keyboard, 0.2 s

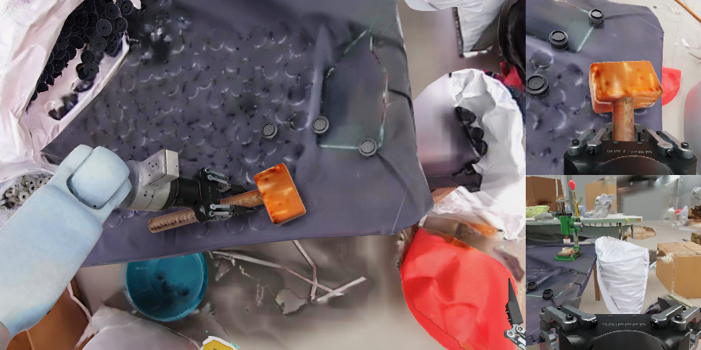R 193 733 -31, -13 23 96, 99 3 13, 103. L -260 839 87, 53 85 -5, 19 -17 -97, 28. Camera 859, -27 95 15, 96 27 0

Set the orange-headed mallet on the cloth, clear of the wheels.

L> a2 f4 s1 k1 x28
